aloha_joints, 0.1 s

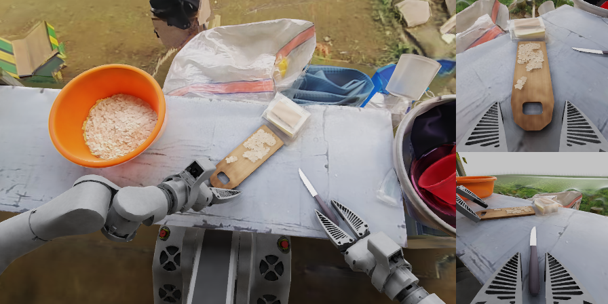R joints -120 -23 31 -120 17 -12 47, 369 -300 18, 72 49 -48, 56 -83 -1, 45. L joints 43 50 51 -132 -85 58 41, 439 -10 18, 44 -42 -79, -69 -73 0, 119. Camera 240 -76 767, 35 7 -94, 8 -100 -4
[0.748, 0.866, 0.886, -2.297, -1.488, 1.015, 0.722, 1.00, -2.087, -0.398, 0.544, -2.098, 0.304, -0.202, 0.827, 0.37]

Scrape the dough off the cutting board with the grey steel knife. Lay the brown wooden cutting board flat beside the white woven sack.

[0.748, 0.867, 0.888, -2.296, -1.485, 1.013, 0.720, 0.62, -2.090, -0.394, 0.543, -2.100, 0.296, -0.201, 0.818, 0.00]
